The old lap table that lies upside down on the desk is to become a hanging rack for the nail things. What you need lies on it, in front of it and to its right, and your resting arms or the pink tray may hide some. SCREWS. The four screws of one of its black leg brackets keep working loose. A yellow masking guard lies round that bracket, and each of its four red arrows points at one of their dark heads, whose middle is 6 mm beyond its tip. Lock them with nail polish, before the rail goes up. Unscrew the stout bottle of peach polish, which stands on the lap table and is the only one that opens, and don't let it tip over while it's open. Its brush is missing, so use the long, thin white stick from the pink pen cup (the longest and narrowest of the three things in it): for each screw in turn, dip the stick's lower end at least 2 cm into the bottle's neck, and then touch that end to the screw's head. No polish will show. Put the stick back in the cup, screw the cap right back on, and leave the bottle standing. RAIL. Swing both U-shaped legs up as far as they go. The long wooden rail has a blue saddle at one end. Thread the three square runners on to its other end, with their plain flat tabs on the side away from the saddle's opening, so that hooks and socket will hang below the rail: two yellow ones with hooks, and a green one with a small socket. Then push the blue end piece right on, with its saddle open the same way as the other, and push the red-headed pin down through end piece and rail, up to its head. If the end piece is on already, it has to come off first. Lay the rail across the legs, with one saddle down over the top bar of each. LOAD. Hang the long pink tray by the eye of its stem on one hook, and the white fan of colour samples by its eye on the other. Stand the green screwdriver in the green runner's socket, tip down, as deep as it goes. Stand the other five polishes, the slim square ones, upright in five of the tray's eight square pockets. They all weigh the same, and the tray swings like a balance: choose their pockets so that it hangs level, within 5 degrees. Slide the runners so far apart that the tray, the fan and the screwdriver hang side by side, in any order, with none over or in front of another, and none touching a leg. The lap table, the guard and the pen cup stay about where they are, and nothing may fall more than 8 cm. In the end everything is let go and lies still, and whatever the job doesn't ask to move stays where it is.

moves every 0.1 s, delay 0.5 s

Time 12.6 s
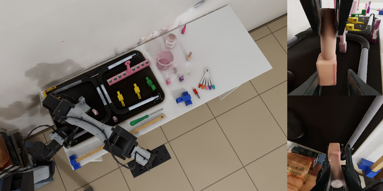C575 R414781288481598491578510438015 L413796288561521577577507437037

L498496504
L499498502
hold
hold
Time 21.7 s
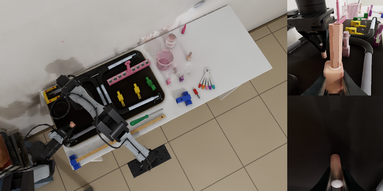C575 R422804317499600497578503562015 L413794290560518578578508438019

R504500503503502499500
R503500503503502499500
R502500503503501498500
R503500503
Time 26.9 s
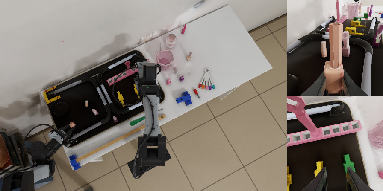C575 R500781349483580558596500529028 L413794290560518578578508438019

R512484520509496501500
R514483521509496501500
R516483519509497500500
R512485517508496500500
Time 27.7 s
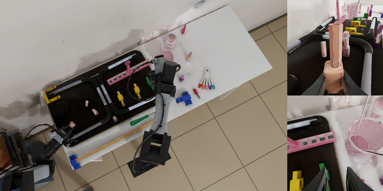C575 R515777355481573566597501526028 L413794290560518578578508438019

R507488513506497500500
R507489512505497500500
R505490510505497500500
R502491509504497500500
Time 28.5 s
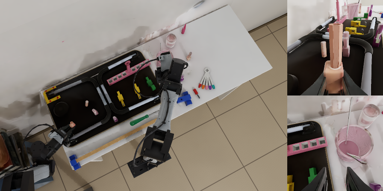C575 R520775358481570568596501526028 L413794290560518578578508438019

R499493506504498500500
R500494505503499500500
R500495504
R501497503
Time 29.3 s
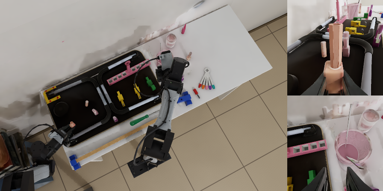C575 R519774360479568570596500529028 L413794290560518578578508438019

hold
R500503511494505498495
R500505523488510496495
R500509531483515494500
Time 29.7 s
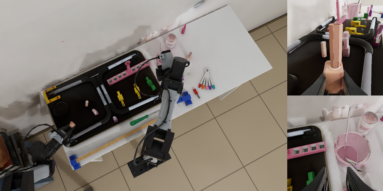C575 R520773361479568570596500529027 L413794290560518578578508438019

R496515528478518494500
R498521521475521494500
R502523518474523493500
R504523513474523493500
R503522507474521494500
R502521499476518495500
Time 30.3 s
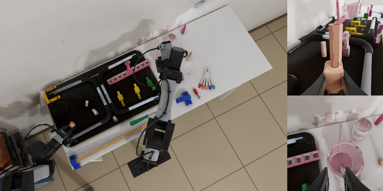C575 R519772373487574566598497522024 L413794290560518578578508438019

R501523490481513496500
R500525484484509497500
R499523484487506498500
R498518492492504498500
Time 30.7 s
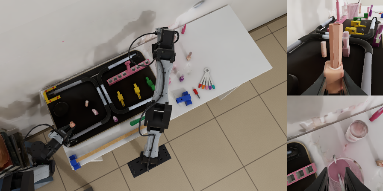C575 R519774386502584554600494506024 L413794290560518578578508438019

R496516496494503498500
R495515496495503498500
R495516498495502498500
R495515499495502498500
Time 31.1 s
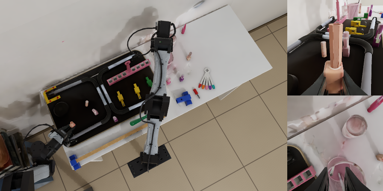C575 R520778387508590544600493498024 L413794290560518578578508438019

R496512498496502498500
R496509496496502498500
R496507493496502499500
R496507493496502499500
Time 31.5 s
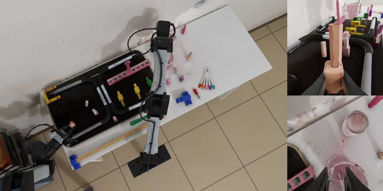C575 R520781388508590542600492497024 L413794290560518578578508438019

R496507493496502499500
R496507494496502499500
R496507494496501499500
R497507494496501499500
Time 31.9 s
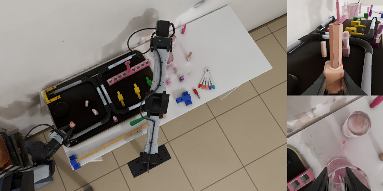C575 R520782389509590542600492496024 L413794290560518578578508438019

R499505496497501499500
R501505497
R502504499
R501502500
hold
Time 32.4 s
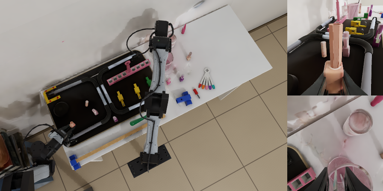C575 R519783388510591540600491495024 L413794290560518578578508438019

hold
hold
hold
hold
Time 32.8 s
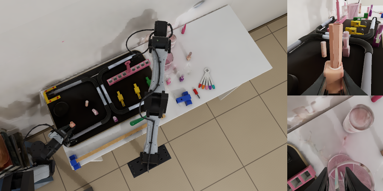C575 R519784387510592538599491495024 L413794290560518578578508438019

hold
R500499501501500500477
R500499501501500500477
R500499501501500500492
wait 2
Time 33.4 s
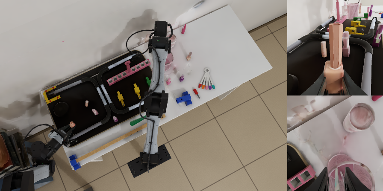C575 R519784387510592538599491495024 L413794290560518578578508438019

hold
R499485497503500500499
R499471493506500500499
R499458489509500499499
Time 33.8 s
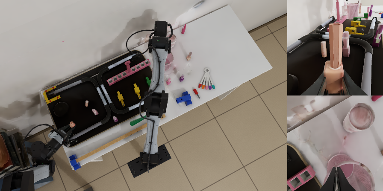C575 R519784387511592538599491495002 L413794290560518578578508438019

R498445487511500499499
R498438487519500498499
R497439487525500497499
R497446483527500497499
R497443492531500496499
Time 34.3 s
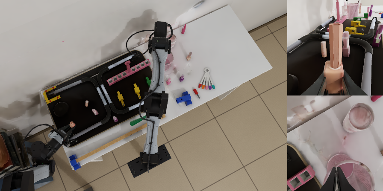C575 R519784385511592538599491495002 L413794290560518578578508438019

R498442497533500496499
R498443497533500496499
R499448500529500496499
R499451504524500497499
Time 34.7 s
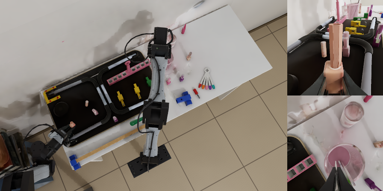C575 R518773375512587549599490494002 L413794290560518578578508438019

R492455501519497498499
R486461493515495498499
R475468482510491499499
R468469477507488500499
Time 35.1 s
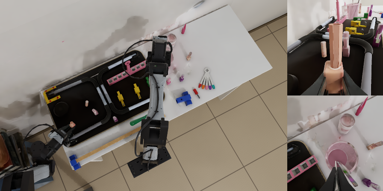C575 R518763370514571569599489491002 L413794290560518578578508438019

R465472475504486501499
R463478472501485501499
R462485469498484502499
R461489466496483502499
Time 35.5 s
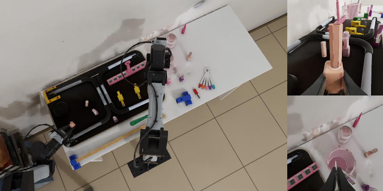C575 R515758367513565575599489492002 L413794290560518578578508438019

R472491474497487501499
R472491473497486501499
R469491471496485501499
R463491466495483502499
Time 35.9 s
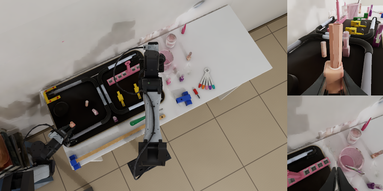C575 R503753359501564577599491506002 L413794290560518578578508438019

R471490472497486501499
R471489471497486502499
R470490470497486502499
R463490465496483502499
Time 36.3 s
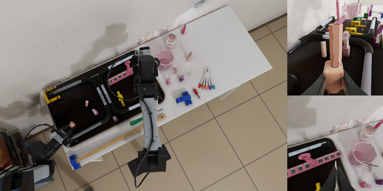C575 R494752352491567573598493519002 L413794290560518578578508438019

R472489472497487502499
R473489471497487502499
R472488470497486502499
R465485465497483502499
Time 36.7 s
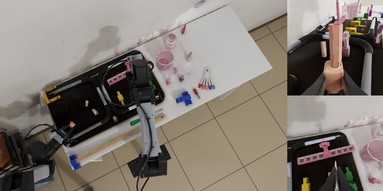C575 R485751345480571568595496531002 L413794290560518578578508438019

R473483472499487502499
R473481472499487503499
R472482471499487503499
R465482466498485504499
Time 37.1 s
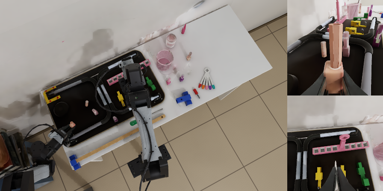C575 R477752338473574562591499541002 L413794290560518578578508438019

R474482473499488504499
R475481473499489504499
R473481471498489504499
R466481465498486504499
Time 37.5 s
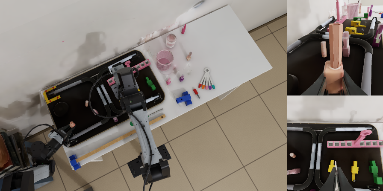C575 R466752329463577553584503554002 L413794290560518578578508438019

R475482472498490505499
R477484473497490505499
R475484471497490505499
R467482466497487505499
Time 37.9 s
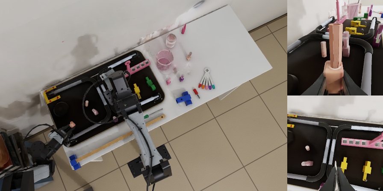C575 R459751323457578546578506562002 L413794290560518578578508438019

R465483464496487505499
R466485465495488505499
R471488471495491504499
R471490472495493503499
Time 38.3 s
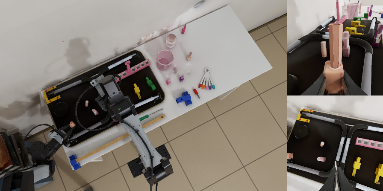C575 R450750315451578538570509571002 L413794290560518578578508438019

R471489472497495503499
R478488479498497502499
R481488482
R483488487
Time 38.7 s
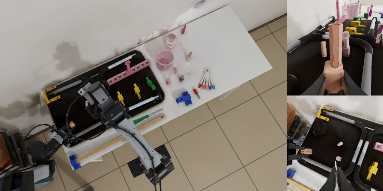C575 R439747304444578528559514580002 L413794290560518578578508438019

R485490488500501502499
R486490490
R488488494501502502499
R489487495501501503499
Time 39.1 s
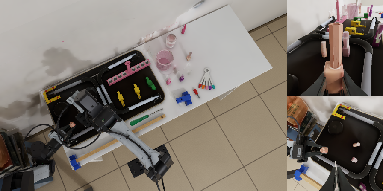C575 R430746296442579521554517583002 L413794290560518578578508438019

R491490497502501503499
R493493499502501503499
R492496499502501503499
R492499498501501503499
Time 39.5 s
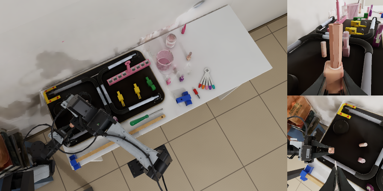C575 R426747292443579520554518583002 L413794290560518578578508438019

R492501498
R492499499
R493496500502500502499
R495495501502500502499
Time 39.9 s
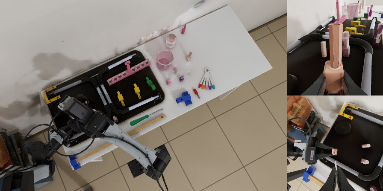C575 R424747290442579520553518583002 L413794290560518578578508438019

R496495501
R497495501
R497495501
R497495501
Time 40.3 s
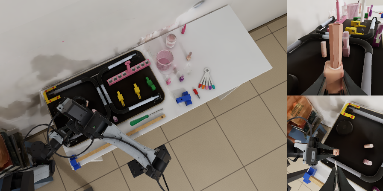C575 R423749290442579520554519582002 L413794290560518578578508438019

R497495501
R498496500
R498496500
R499496500
R499496501
R500496501
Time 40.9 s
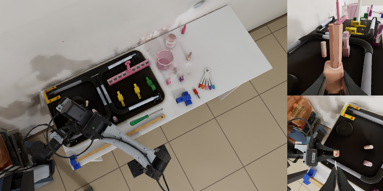C575 R422748290442578521554518582002 L413794290560518578578508438019

R500497501
hold
hold
hold
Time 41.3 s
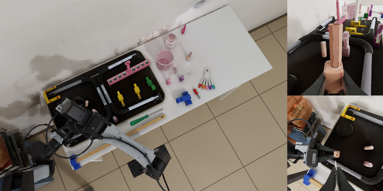C575 R422748290441578521553518583002 L413794290560518578578508438019

R498499502
R496499504
R494499505501500499499
R493501506
R494501506502500498499
R496501504
R499501502
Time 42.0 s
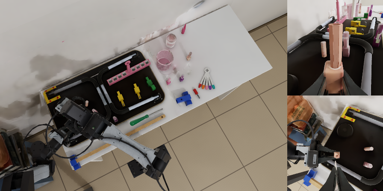C575 R421747290440577521553518583002 L413794290560518578578508438019

hold
hold
R500502499
R500501499
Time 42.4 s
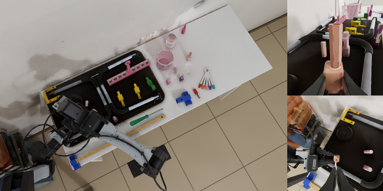C575 R419747292441578522554517582002 L413794290560518578578508438019

R500501498
R500501499
R501502499
R501502500
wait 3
